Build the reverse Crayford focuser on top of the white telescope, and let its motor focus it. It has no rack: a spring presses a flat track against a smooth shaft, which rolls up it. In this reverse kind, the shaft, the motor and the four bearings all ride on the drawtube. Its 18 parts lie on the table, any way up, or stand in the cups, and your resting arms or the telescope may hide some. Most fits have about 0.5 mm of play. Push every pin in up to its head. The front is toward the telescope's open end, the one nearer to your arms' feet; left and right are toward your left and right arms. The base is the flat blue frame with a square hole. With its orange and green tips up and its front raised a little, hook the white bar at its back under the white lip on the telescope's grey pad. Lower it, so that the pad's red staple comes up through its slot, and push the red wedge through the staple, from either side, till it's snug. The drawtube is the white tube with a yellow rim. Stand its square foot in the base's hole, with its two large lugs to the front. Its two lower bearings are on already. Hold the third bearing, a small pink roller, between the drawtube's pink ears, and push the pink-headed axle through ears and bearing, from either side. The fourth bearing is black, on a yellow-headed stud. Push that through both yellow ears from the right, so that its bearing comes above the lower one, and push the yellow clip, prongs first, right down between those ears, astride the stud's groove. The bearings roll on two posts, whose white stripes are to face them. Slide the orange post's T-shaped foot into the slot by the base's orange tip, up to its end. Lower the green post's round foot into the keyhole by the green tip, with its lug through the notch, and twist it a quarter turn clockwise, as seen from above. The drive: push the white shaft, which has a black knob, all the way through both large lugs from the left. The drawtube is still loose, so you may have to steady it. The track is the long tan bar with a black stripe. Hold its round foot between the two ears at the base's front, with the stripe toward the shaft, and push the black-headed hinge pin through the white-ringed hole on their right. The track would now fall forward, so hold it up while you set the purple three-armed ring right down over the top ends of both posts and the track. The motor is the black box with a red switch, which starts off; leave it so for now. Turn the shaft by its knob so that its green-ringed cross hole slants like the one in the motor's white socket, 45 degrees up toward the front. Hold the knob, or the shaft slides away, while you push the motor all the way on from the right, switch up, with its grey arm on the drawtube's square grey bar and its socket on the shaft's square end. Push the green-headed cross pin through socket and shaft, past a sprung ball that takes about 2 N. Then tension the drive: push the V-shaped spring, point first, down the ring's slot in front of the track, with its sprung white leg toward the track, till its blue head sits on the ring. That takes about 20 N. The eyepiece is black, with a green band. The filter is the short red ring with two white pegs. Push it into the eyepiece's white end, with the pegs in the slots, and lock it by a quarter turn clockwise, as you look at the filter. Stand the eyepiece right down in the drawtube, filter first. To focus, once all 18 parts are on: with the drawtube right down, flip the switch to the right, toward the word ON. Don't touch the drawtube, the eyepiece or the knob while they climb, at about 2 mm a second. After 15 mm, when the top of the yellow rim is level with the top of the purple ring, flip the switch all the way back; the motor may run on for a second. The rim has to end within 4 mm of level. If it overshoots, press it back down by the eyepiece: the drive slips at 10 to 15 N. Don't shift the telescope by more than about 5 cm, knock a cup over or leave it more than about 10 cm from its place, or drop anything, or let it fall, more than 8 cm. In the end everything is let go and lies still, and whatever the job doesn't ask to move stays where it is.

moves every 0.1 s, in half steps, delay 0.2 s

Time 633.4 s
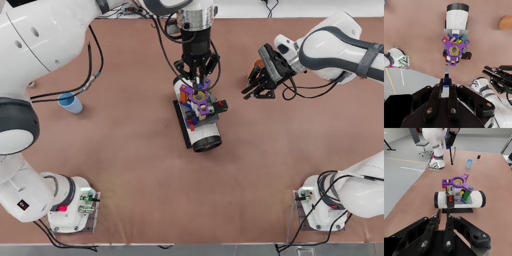C569 R546682353439577482472500596017e644589268 L507655345506592460594508534015e404601305

L520540482492502489490
L517532486492500489490
L515530490494500489490
L512526493494498489490
